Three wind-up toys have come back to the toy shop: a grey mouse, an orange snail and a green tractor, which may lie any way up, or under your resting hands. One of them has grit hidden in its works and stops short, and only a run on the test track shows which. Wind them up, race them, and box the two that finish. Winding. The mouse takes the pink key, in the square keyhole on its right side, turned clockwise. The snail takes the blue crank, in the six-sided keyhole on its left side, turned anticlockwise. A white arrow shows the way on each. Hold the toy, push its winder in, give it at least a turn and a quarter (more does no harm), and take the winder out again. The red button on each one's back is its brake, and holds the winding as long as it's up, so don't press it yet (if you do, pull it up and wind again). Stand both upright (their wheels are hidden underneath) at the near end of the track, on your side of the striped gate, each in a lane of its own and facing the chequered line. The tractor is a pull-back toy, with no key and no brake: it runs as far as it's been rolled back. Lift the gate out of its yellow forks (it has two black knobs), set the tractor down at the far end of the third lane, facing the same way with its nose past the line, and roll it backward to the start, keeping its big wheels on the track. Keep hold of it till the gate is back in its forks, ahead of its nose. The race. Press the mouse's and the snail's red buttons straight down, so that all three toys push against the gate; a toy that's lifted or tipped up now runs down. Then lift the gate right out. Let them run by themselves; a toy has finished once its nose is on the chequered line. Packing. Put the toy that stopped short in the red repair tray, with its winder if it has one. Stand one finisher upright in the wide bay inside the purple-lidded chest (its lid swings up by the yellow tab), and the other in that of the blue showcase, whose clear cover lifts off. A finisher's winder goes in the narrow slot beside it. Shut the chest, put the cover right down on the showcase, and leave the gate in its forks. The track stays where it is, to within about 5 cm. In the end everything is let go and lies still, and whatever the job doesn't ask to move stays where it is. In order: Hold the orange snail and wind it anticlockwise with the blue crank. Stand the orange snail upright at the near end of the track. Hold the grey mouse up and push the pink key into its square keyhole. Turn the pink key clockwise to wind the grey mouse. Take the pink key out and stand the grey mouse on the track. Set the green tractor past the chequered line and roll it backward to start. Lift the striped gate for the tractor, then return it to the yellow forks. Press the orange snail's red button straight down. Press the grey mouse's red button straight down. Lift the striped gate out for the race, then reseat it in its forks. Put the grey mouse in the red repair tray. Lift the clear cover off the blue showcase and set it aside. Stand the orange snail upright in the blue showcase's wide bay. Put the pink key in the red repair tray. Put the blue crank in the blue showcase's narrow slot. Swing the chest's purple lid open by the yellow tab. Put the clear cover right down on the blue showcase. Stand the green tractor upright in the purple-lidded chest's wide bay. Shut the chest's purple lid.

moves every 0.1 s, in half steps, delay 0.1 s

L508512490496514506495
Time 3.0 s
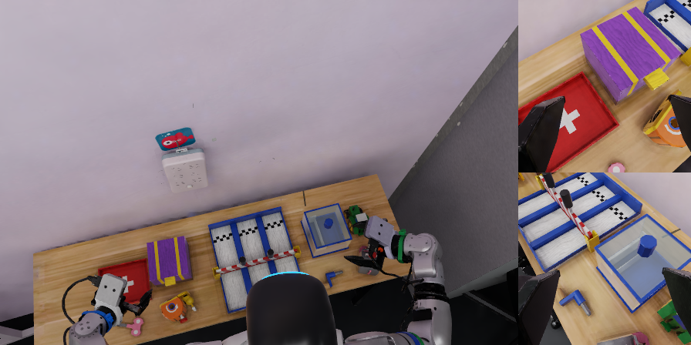C563 R553751332423557528537505593080e581719273 L427756309530564571593497464080e440715242

L517522481490528510495
L523530475485538513500
L525532473485538513500
L525534473485538513500
L525534473485540513500
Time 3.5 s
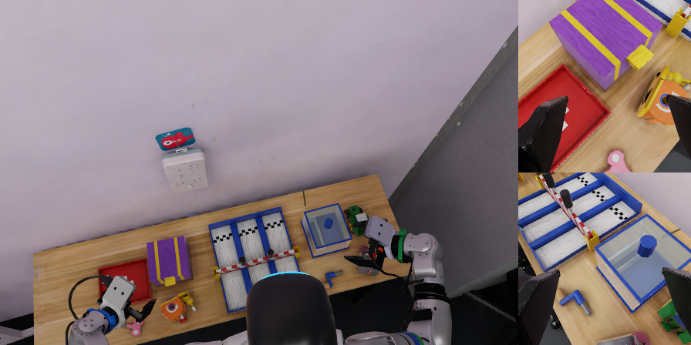C563 R553751332423557528537505593080e581719273 L431762304539572557582500443076e439714243

L523532473485540515500
L523534469485540515500
L523532471485538513500
L519526475487534511500
L515522479490526510500
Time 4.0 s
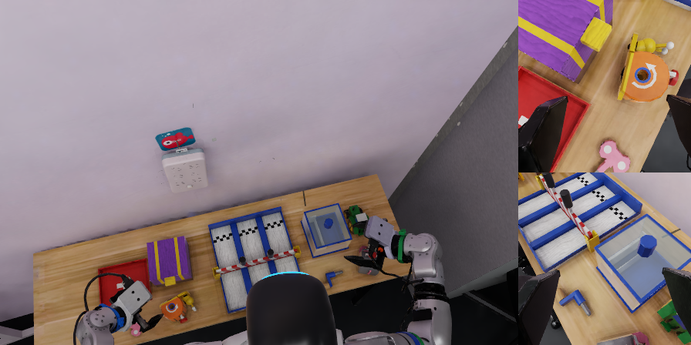C563 R553751332423557528537505593080e581719273 L436768300544581539565502424076e437713246

L509514486494516506500
L508512490494514504500
L506510490494514504500
L509512488494516506500
L509512486494516506500
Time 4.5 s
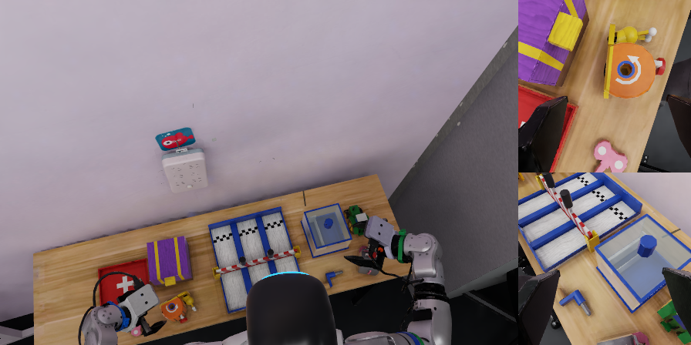C563 R553751332423557528537505593080e581719273 L438771297545584529554500416076e437713247

L509512488494516506500
L506508492496512504500
L504504494498508502500
L502502496
hold
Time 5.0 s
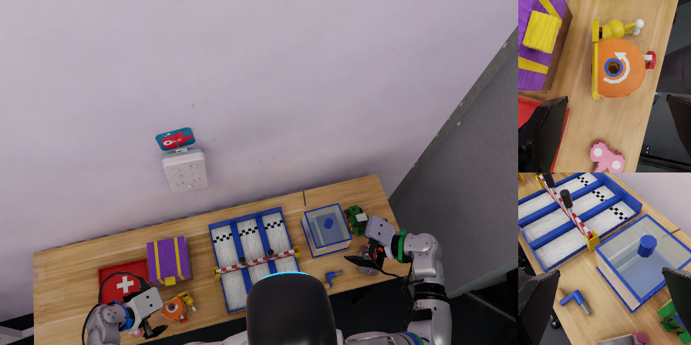C563 R553751332423557528537505593080e581719273 L440773295545586524548499412076e437713248

hold
hold
L508516500
L512526503
L514532505500502502500
L512528503
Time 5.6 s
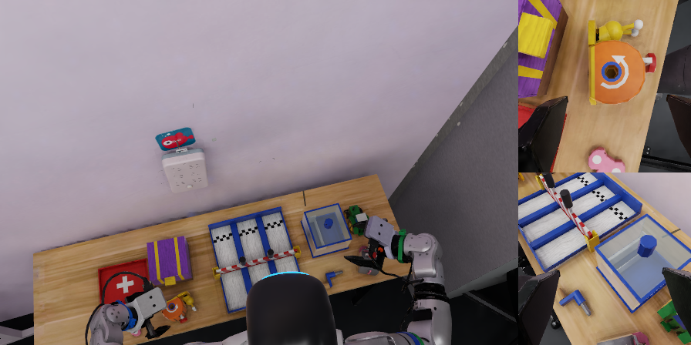C563 R553751332423557528537505593080e581719273 L441775295545586523547499412076e437715249

L512522503
L510518502
L510518502
L510518502
L510516502
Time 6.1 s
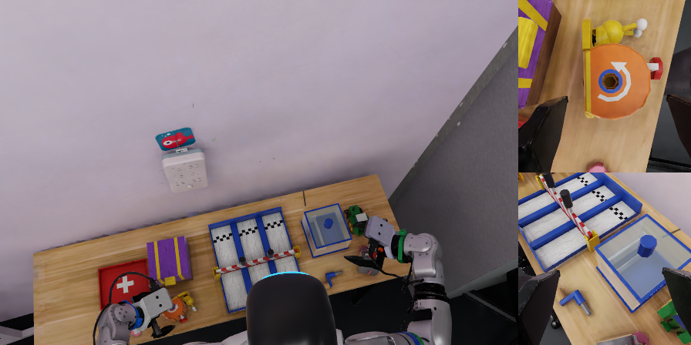C563 R553751332423557528537505593080e581719273 L443780296545587523546500411076e439717250

L508514502
L506510502
L504506502
L504502502
L504502500
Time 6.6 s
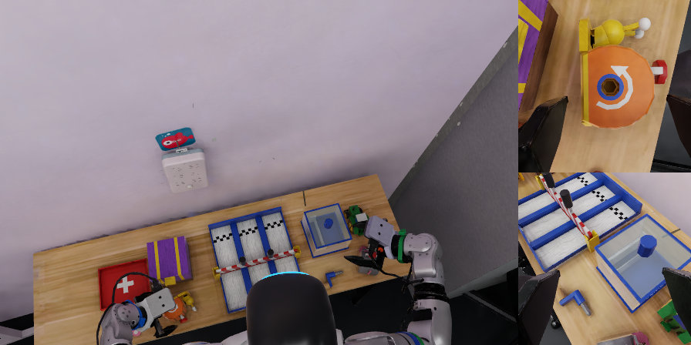C563 R553751332423557528537505593080e581719273 L444782296544587522546499411076e439718251

L504502500
L504502500
hold
hold
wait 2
L500500500500500500460
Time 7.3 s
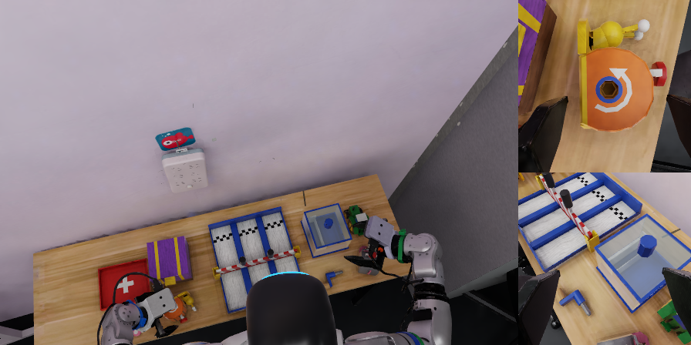C563 R553751332423557528537505593080e581719273 L444782296545587522546499411076e440718251

L500500500500500500460
L500500500500500500460
L500500500498500500460
L500500500498500500460
L500500500498500500460
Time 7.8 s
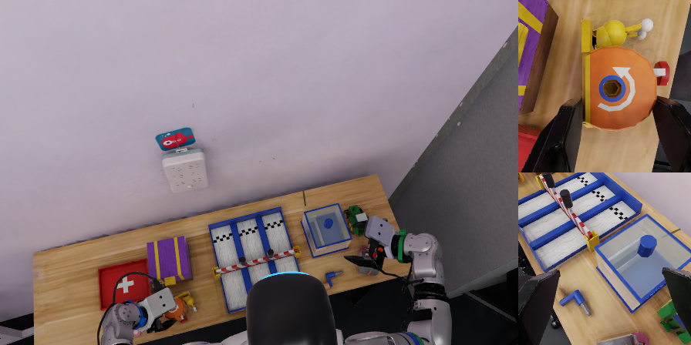C563 R553751332423557528537505593080e581719273 L444782297545587523546500411049e439718251

hold
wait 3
R484498495512500491500 L510474498500500496490
R468498491523502481500 L518448499500500492490
R457492488533500478500 L544436502505496480490
R452486494537498480500 L561436513511490472490
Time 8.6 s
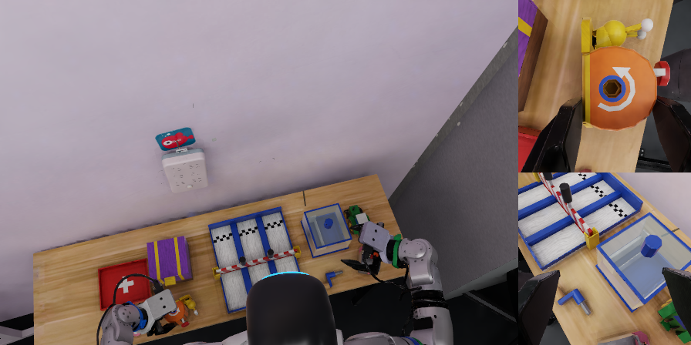C563 R550752330427560532537496593080e581720269 L446778294547586520546495411049e439717248

R466488496529498487500 L554454510511492474490
R468490497527496489500 L557456513511490472490
R466492492529496489500 L563456515511490470490
R466492492526494491500 L561460513511490472490
R462494490528492493500 L561460517511490472490
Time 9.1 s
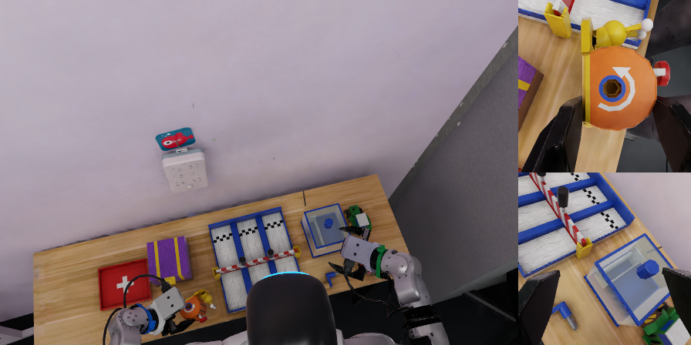C563 R543751329433559545535472589080e581721262 L459769295561574528551490415049e441716242

R460494490530492495500 L567458521511488468490
R463496486526492497500 L561460521511490470490
R463494486528490499500 L561460525509490470490
R461494486530490503500 L565458529509490470490
R461494486526490503500 L565460529509492470490
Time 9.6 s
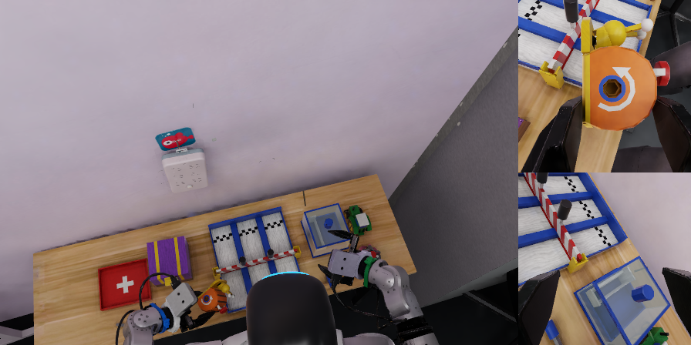C563 R536749327432551553530453583080e578724257 L472762299572559537556483419049e445719240

R461494486526488505500 L566460535509492470490
R461496484526488507500 L566460539509490468490
R461498482524488509500 L566458541509490468490
R463498482522488511500 L564460543509492470490
R463498482521486513500 L566458547509492470490
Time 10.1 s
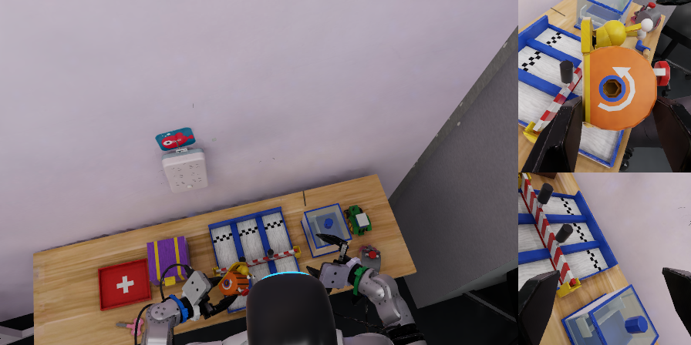C563 R529748325427537557527438574080e575726255 L485755307579541546558475422049e450725243

R463498482521486515500 L568458549509492468490
R463496482519486517500 L564460547507494470490
R467496484515488515500 L556464543507494474490
R471496485513490513500 L546470534505496478490
R475498487509492512500 L539474528507496482490
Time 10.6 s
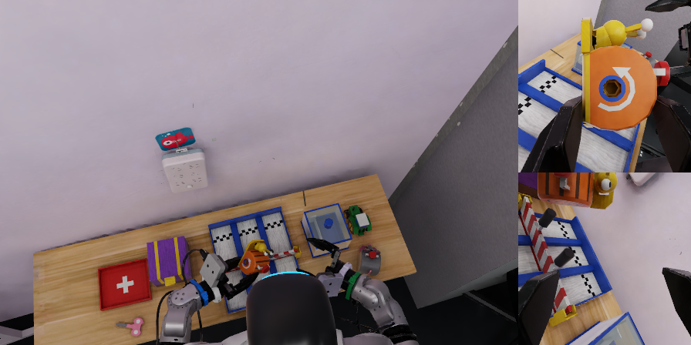C563 R523747323420521556527430566080e573729255 L497749318582524553558468425049e456731249

R478498489508492510500 L533476524507498484490
R480498489506494508500 L529476519507498486490
R484498491504494506500 L521478513506500490490
R480496491506494510500 L516480507506502492490
R476496489505492512500 L512484503506502494490
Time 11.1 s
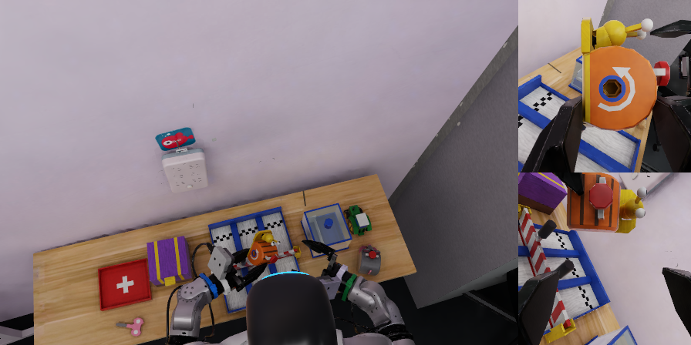C563 R521746322417514554529427562080e571730257 L501747322581518555558465426049e460733252

R475496487507492514500 L512484503506502494490
R475498487507490514500 L512482501506502494490
R475498487509490514500 L512482501506502494490
R479498487505492512500 L510484500506502496490
R485498487502494508500 L506488502
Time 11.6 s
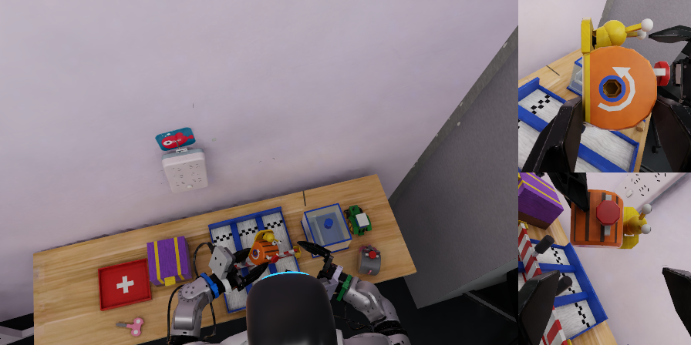C563 R517746321414503551532426559080e569731259 L502746322582516555557464426049e460733252

R488498491 L504492502
R488498493 L502496500
R490498494
R490498494
R492498496
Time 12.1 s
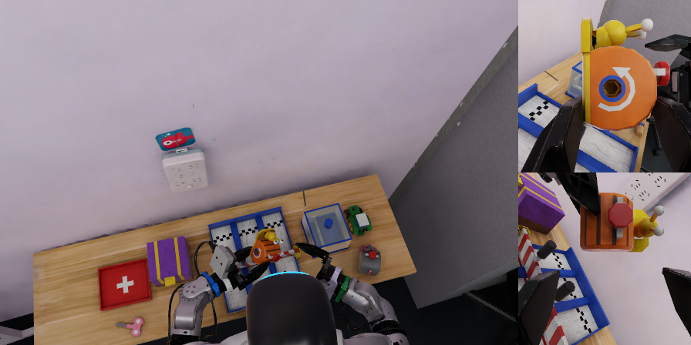C563 R517746321414502550533426559080e568732259 L502745322582515555556465425049e460733252

R496498496
hold
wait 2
R482498507500504504500
R467498512500506506500
R469500513
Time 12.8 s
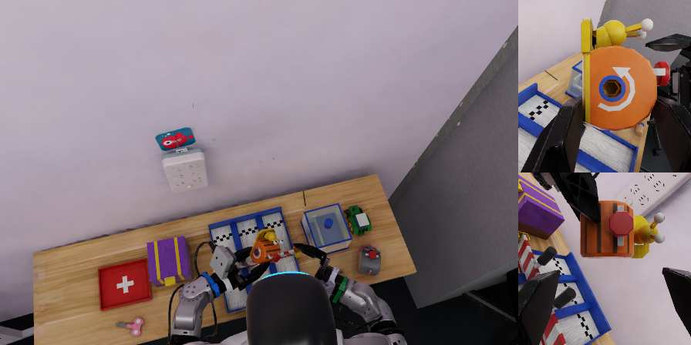C563 R514745321414500550535427559080e567732259 L502745322582515555556465425049e460733252

R475502511
R475502511
R475502511
R484504507
R486504507
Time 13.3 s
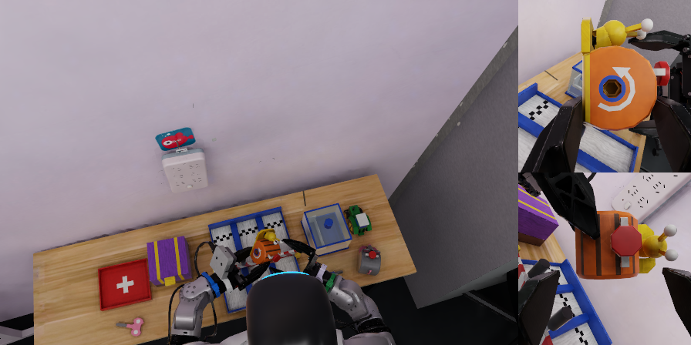C563 R509745323415498552537428559080e563735260 L502745322582515555556465425049e460733252

R486504507
R484504509
R484506509
R486504507
R492504502498500498460
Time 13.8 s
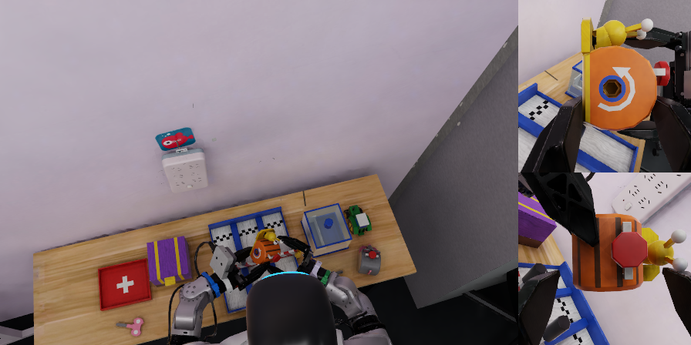C563 R506745325415499552537428558080e561735262 L502745322582515555556465425049e460733252

R494504500498500500460
R496502500500498500460
R498500500500500500460
R498500500500500500460
R498500500500500500460
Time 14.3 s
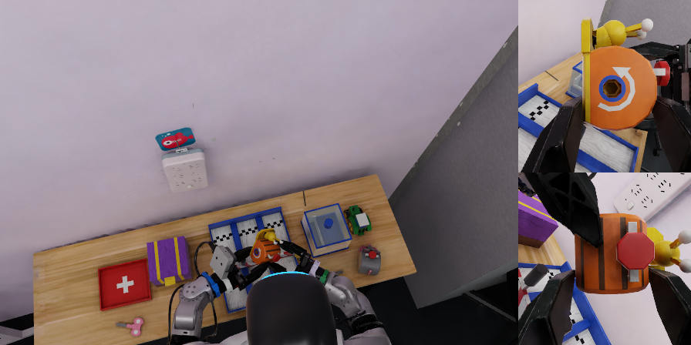C563 R505745325414499552536428559056e561735262 L502745322582515555556466425049e460733252

hold
hold
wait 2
L500500500498500498518
L500500500498500498518
L500500500500500500515
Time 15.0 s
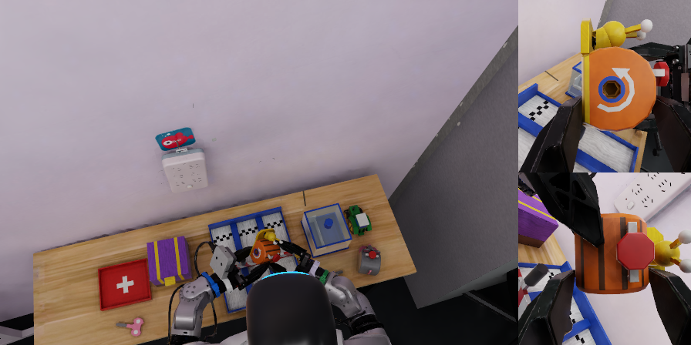C563 R505746325414500552536428560056e561735262 L502745322582514555556465425057e460733252

R500492502 L498504502
R500492502 L498504502
R500494500 L498504502
R500494500 L498504502
R521482519 L486504489
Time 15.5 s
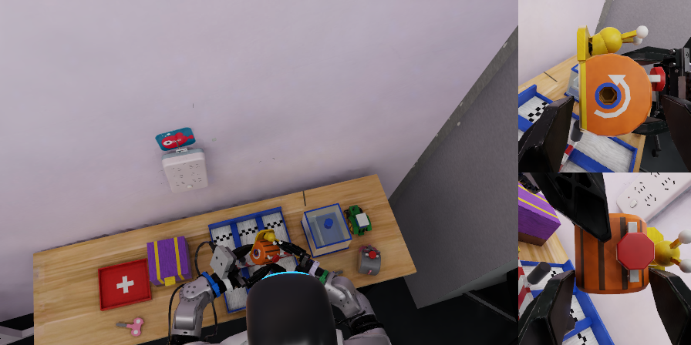C563 R505746325414501552535428560056e561735263 L502745322582514555556465425066e460733252

R544470536500502502490 L475502479500502504500
R558464549498504502490 L467500470500504506500
R562468549494506502490 L491506478502508510475
R562468551494504502490 L515518483501510514475
R566468553494506502490 L531530483501514520486
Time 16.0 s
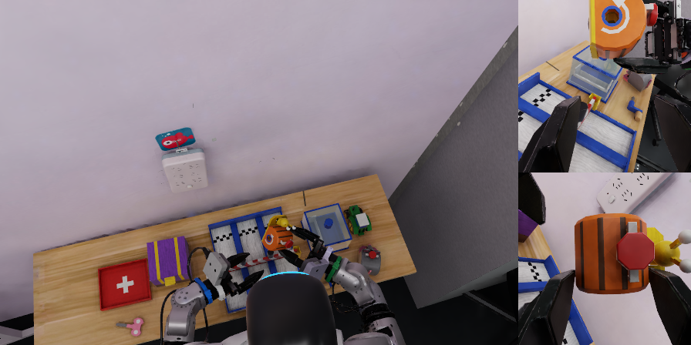C563 R515739334415500552537429560056e566732269 L500747318583520552556468423043e457731250

R566468555496506502490 L541534486501516524500
R566466553496506502490 L549532488501518526500
R568464555 L553534488499518526500
R548476536 L563526485499520532500
R529488519 L573518483498522536500
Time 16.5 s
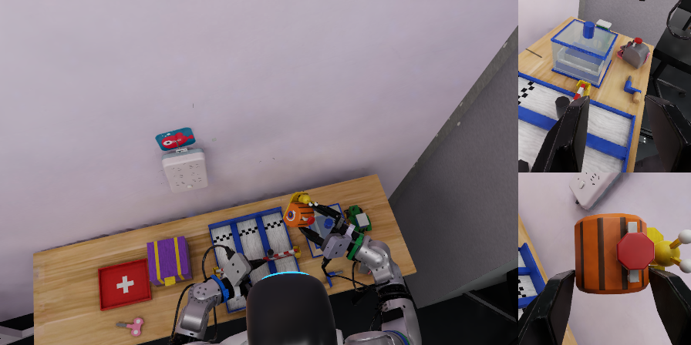C563 R527732344416500554539431561056e571728276 L510754316584536541550479416042e459732256

R514498507 L579510482498526540500
R512496507 L577510480496526542500
R512496507 L573524479496524540500
R508496504 L571542479496522540500
R506498504 L543538484495514528500
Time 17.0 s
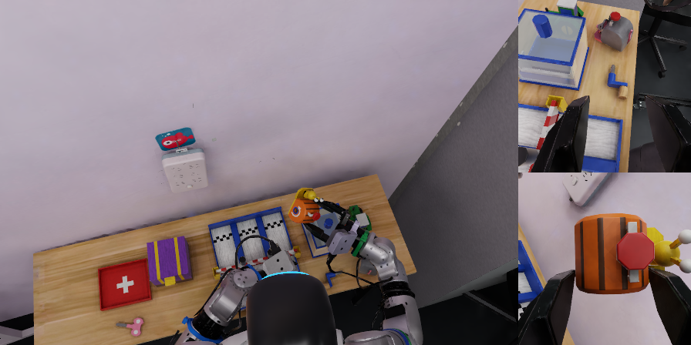C563 R528732344416500554539431561056e571727277 L528756313577559525536492407042e464734268

R502498502 L527554487495510522500
L522568491497508518500
L530572495501510518500
L522548497501508512500
L514542499502506508500
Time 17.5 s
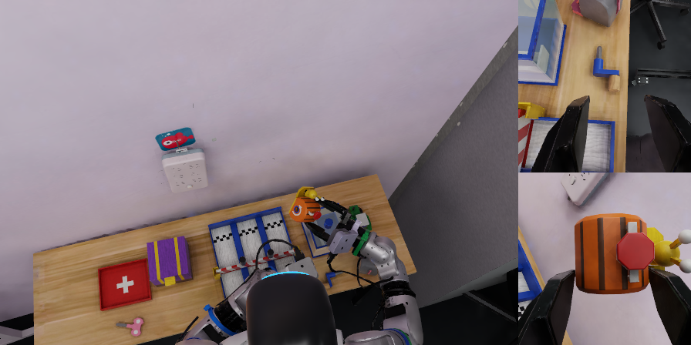C563 R528732345416500555539431561056e571727277 L534769310569570518531494405042e470734273

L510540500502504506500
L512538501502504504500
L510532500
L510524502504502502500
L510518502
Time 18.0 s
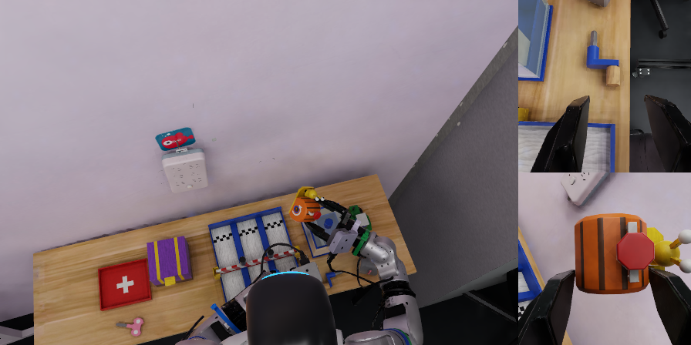C563 R528731345416500555539431561056e571727277 L535776310567572516529494405042e472734274

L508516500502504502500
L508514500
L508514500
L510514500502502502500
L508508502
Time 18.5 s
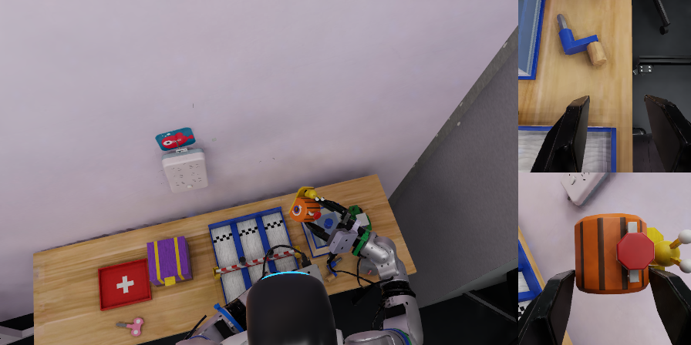C563 R528731345416500555539431561056e571727277 L535781310566573516528495404042e473734274

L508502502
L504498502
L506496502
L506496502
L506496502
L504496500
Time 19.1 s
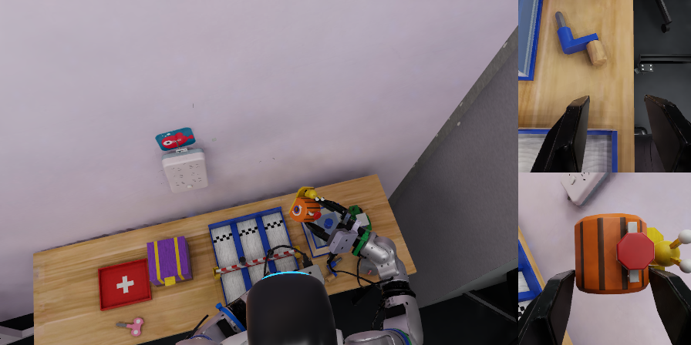C563 R528732345416500555539431561056e571727277 L536781310566574516528496404042e474734275

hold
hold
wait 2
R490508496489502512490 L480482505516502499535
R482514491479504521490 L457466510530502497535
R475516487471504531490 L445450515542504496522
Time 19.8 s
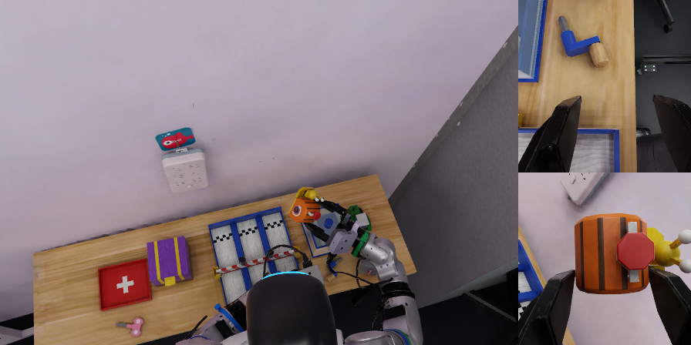C563 R528733344417499556544436564056e571728275 L532780311565573521528503404072e470733273

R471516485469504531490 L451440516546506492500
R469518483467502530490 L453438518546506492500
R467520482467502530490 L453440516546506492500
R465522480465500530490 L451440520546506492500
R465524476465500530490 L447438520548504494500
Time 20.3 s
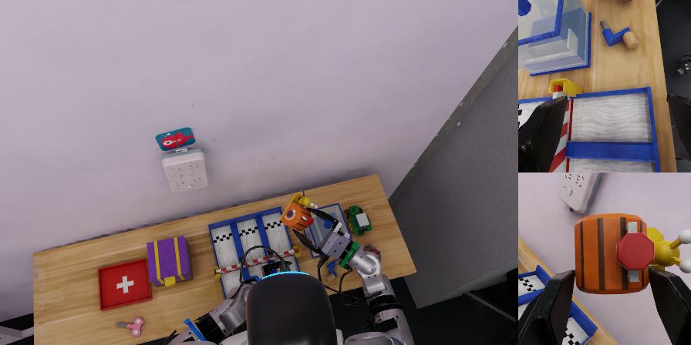C563 R523737341420496560557462573056e568732270 L521770313569561539524531408076e457732266

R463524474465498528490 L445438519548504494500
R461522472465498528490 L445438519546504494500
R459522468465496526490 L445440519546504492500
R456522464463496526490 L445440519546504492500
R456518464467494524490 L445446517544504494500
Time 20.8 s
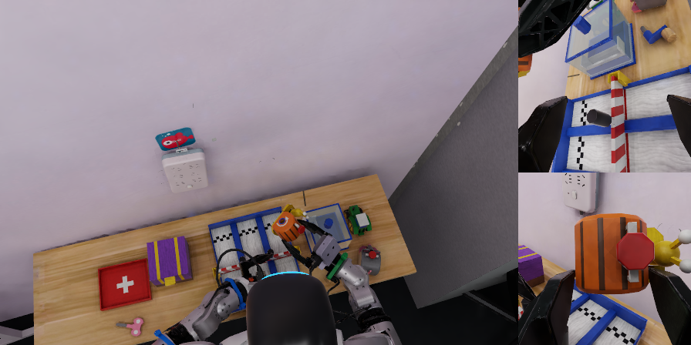C563 R517743337422497563563495578056e564734265 L509758317572542555523559423076e446726260

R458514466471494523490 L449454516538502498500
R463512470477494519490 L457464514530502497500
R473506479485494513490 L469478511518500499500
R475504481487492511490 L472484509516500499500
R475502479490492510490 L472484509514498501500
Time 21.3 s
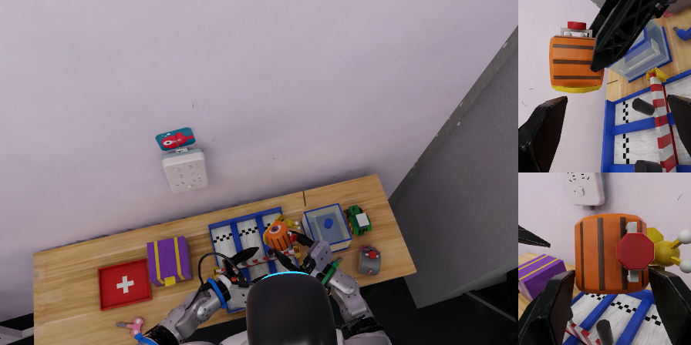C563 R512746332422499563562517577056e562735261 L502749319575526561524575438076e441721258

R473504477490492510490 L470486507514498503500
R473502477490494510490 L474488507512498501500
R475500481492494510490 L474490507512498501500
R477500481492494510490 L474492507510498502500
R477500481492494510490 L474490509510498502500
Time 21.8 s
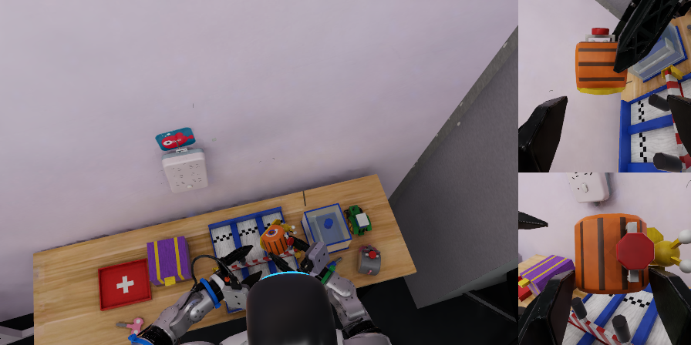C563 R510748330422500562560526576056e561735259 L498746320576519562524581446076e439719258

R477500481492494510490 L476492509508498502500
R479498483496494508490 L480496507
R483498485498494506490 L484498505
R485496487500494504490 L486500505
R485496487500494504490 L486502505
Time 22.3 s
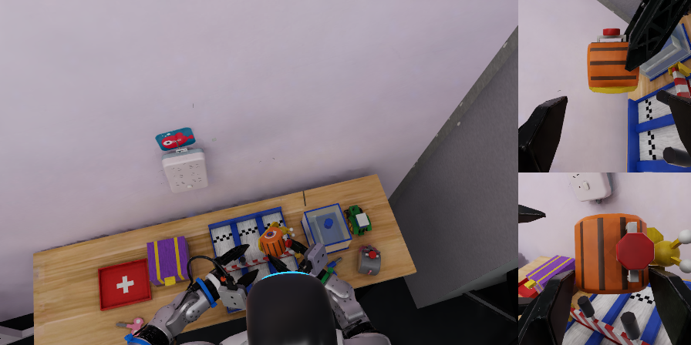C563 R509748329422500562559530575056e561735259 L497745320576516563524582449076e438718258

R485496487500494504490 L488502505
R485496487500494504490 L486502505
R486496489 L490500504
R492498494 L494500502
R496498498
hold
